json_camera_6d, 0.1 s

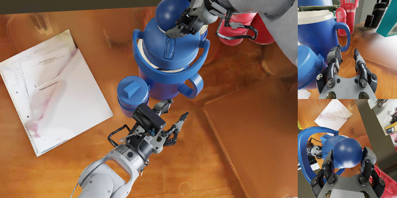R 54 -171 770, -59 8 80, 29 -91 31, 85. L 68 27 888, 67 -68 30, 74 64 -22, 36. Camera 977, 0 -32 -95
{"right": {"position": [0.054, -0.171, 0.770], "rotation": [-0.751, -0.417, -0.512, 0.292, -0.905, 0.309], "gripper": 0.085}, "left": {"position": [0.068, 0.027, 0.888], "rotation": [0.042, -0.365, -0.930, 0.738, 0.638, -0.217], "gripper": 0.036}}

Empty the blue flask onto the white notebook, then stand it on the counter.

{"right": {"position": [0.091, -0.171, 0.760], "rotation": [-0.727, -0.460, -0.511, 0.357, -0.888, 0.291], "gripper": 0.044}, "left": {"position": [0.068, 0.027, 0.888], "rotation": [0.042, -0.365, -0.930, 0.738, 0.638, -0.217], "gripper": 0.035}}
